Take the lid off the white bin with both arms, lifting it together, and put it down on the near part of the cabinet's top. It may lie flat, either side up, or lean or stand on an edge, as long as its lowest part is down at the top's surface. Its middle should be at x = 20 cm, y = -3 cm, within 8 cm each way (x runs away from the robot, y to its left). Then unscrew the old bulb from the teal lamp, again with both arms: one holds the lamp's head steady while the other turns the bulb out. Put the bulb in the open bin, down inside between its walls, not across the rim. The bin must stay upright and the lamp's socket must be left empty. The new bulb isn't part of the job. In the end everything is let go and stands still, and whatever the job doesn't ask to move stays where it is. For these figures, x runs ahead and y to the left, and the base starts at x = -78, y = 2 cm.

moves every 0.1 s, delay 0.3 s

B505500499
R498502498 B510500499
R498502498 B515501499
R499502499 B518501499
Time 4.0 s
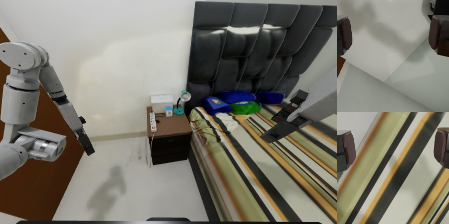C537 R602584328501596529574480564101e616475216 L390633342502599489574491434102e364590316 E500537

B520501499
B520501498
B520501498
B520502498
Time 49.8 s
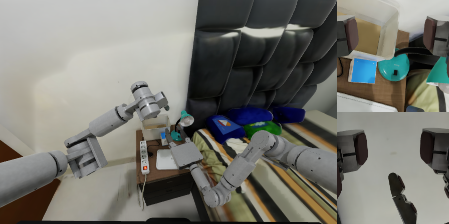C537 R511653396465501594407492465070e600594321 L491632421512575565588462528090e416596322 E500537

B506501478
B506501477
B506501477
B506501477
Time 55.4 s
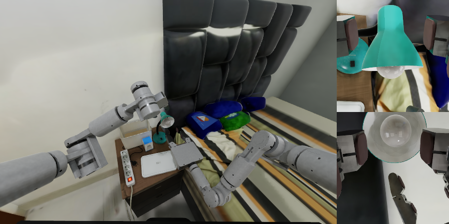C537 R504649395465501594407492465070e593590320 L483628421512575565588462528090e408592321 E500537

hold
hold
hold
hold
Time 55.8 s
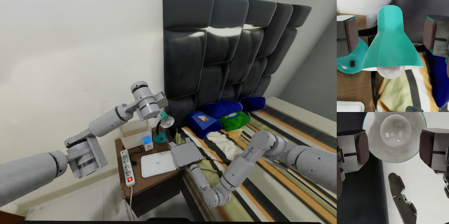C537 R504649395465501594407492465072e593590320 L483628421512575565588462528090e408592321 E500537

hold
hold
hold
hold
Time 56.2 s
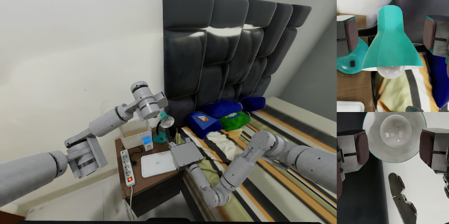C537 R504649395465501594407492465074e593590320 L483628421512575565588462528090e408592321 E500537

hold
hold
hold
hold
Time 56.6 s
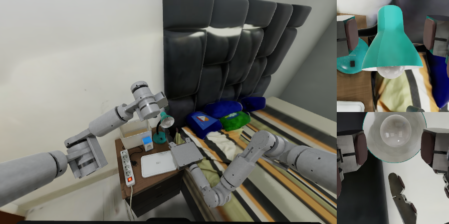C537 R504649395465501594407492465074e593590320 L483628421512575565588462528090e408592321 E500537

hold
hold
hold
hold
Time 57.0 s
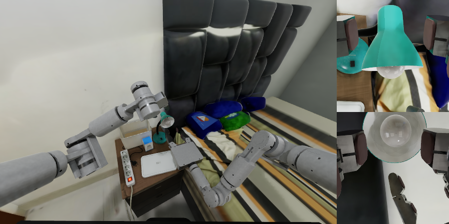C537 R504649395465501594407492465071e593590320 L483628421512575565588462528090e408592321 E500537

hold
hold
hold
hold
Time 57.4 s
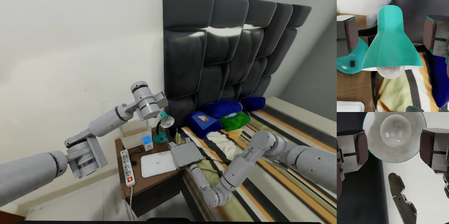C537 R504649395465501594407492465070e593590320 L483628421512575565588462528090e408592321 E500537

hold
hold
hold
hold
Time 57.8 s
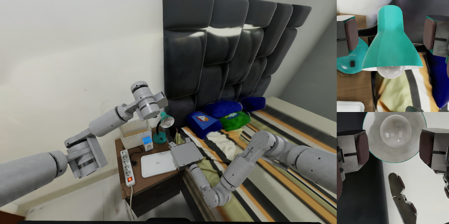C537 R504649395465501594407492465073e593590320 L483628421512575565588462528090e408592321 E500537

hold
hold
hold
hold
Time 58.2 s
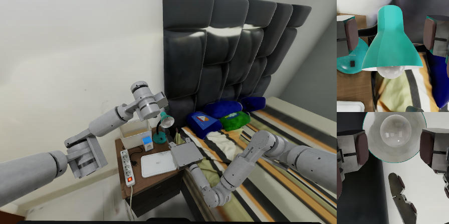C537 R504649395465501594407492465074e593590320 L483628421512575565588462528090e408592321 E500537

hold
R499500501 L501504504
L501509508
R500500502 L500511509499500501495
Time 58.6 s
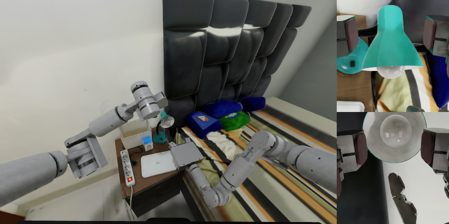C537 R504649395465501594407492465073e593590320 L483628421512575565588462528090e408592321 E500537

R499500503e510508498 L501510509500500501495
R498501502e511510497 L501511509
R502502503 L501511509
R500501503 L500512509
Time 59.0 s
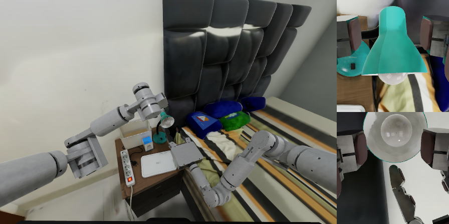C537 R503649396464500593407492464071e594591320 L483632425511576565588463529085e408592321 E500537

R499500502 L501508507
R499500502e506506498 L501508507
R499500502e508508497 L501510509
R500502503 L500511509
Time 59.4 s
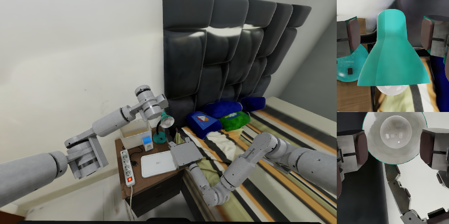C537 R503649397465501594407492465070e596593319 L483636428511575565588463529085e408593321 E500537

R499501503 L501511509499499500500e507502498
R499501503 L501511509e508502498
R499501503 L502511508
R499500502 L501508506
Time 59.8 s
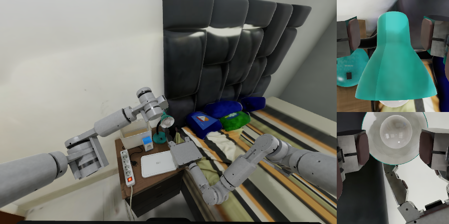C537 R503649398465501594407492465074e598594319 L483640432510576565588463529085e409593321 E500537

R498500502e505506498 L501508506
R498500503e506506498 L502509508
R500502504 L501509508
R499501504 L501508507
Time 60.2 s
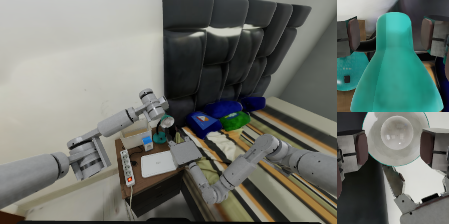C537 R502649398464500593407492464074e598594318 L484644435510576565588463530085e411593320 E500537

R499501503 L501508506
R499500502 L500505504
R498500503 L500505504500500500490
R498501504 L501505504500500500490
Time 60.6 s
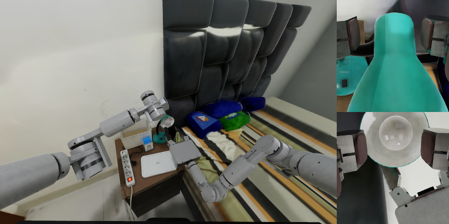C537 R502650400464500593407492465072e599595318 L485647438510576564588463530085e412593320 E500537

R498501504e504505498 L501506504
R498500504e505505498 L501505504
R500501502 L500503502
R499500503 L500502501500500500486
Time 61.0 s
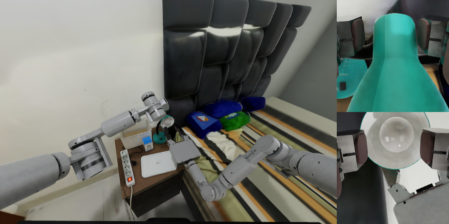C537 R501650401464500593407492464070e599596318 L485650440510576564588463530073e412593320 E500537

R498501504 L500501501500500500487
R498501504 L500502501
R498500504 L500502501
R498500504 L500501501500500500487
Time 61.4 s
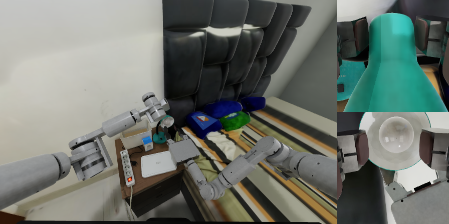C537 R501650402464500593407492465072e599597318 L485651441510576564588463529058e413593320 E500537

R499500503 L500500501500500500485
R499501503e503504498
R498501503e504505498 L501500500500500500506
R499501503
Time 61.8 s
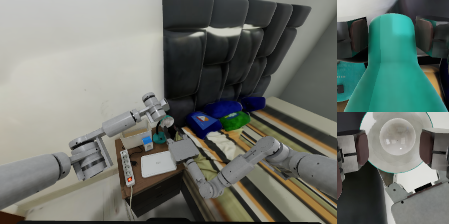C537 R500650404464501593407492465074e599597318 L485651441510576564588463530038e413593320 E500537

R500500503 L500500500500500500506
hold
R499500502
R498501502
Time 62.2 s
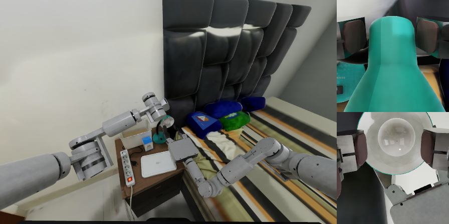C537 R500650405464501593407492465073e600598317 L486650441511576565588463529049e413593320 E500537

R499500502
R499500502 L500500500500500500511
R499500503
R499500502 L500500500500500500508
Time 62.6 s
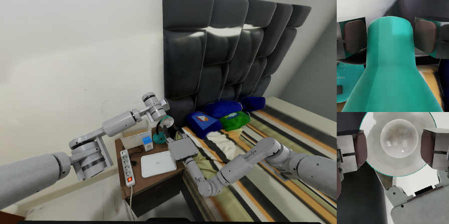C537 R500651406465501594407492465071e600598317 L486651441511576564588463529047e413593320 E500537

R499500502
R499500502e503504498 L500500500500500500505
Re503504498
hold
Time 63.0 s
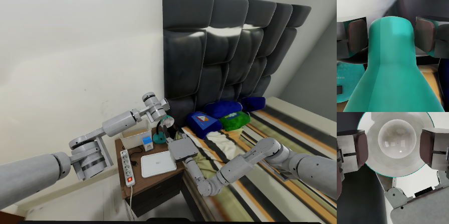C537 R499651406464501593407492465070e600598317 L486651441511576564588463529041e413593320 E500537

L500500500500500500510
hold
L500500500500500501509
hold
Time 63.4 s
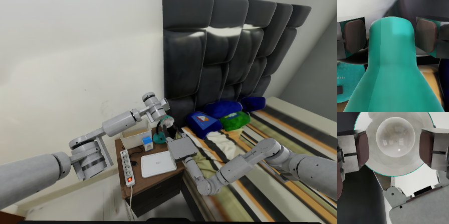C537 R499650407464500593407492465073e600598317 L486650441511576565588463529047e413593320 E500537

hold
hold
hold
L500500500500500500509
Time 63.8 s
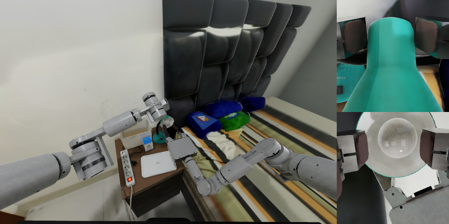C537 R499650407464500593407492465074e600598317 L486650441510576565588463529049e413593320 E500537

hold
L499501500500500500509
hold
hold
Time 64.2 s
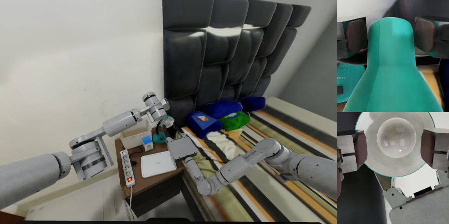C537 R499650407464500593407492465073e600598317 L486650441510576564588463529046e413593320 E500537

hold
hold
L500500499500500500509
hold
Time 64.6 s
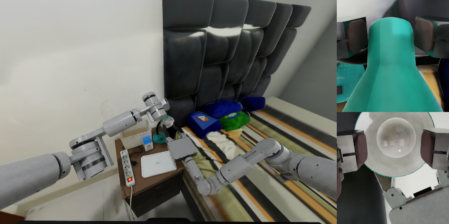C537 R499650407464500593407492465070e600598317 L486650441510576565588463529042e413593320 E500537

L500500500500500500509
hold
hold
L500500500500500500505
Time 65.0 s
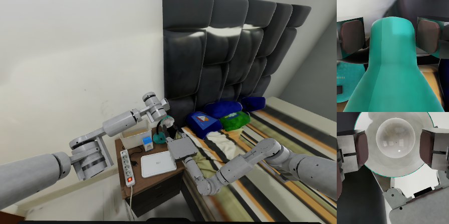C537 R499650407464500593407492465071e600598317 L486650441511576565588463529050e413593320 E500537

hold
L500500500500500500511
hold
L500500500500500500507
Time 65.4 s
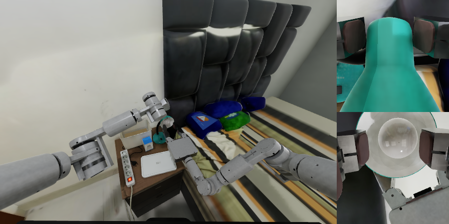C537 R499650407464500593407492465074e600598317 L486650441510576564588463529046e413593320 E500537

hold
hold
L500500500500500500511
hold
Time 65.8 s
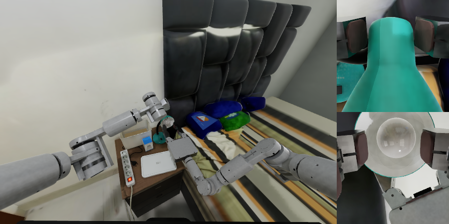C537 R499650407464500593407492465074e600598317 L486650441511576565588463529042e413593320 E500537

L500500500500500500508
hold
hold
L500500500500500500505
